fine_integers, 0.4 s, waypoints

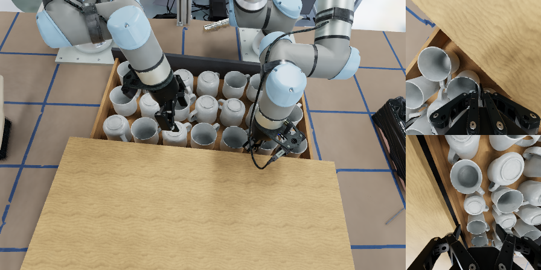R 465 0 162, 8 32 -94, -97 25 1, 87. L 518 232 91, -3 5 -100, 63 -77 -6, 8. Camera 878 14 795, -49 7 -87, 2 100 7
46472,21,16152,-17475,22661,3070,8733,51848,23195,9132,-29065,-10364,144,807

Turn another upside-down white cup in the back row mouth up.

46469,-179,15752,-17393,22615,3060,8760,51848,23195,8732,-29045,-10370,197,6
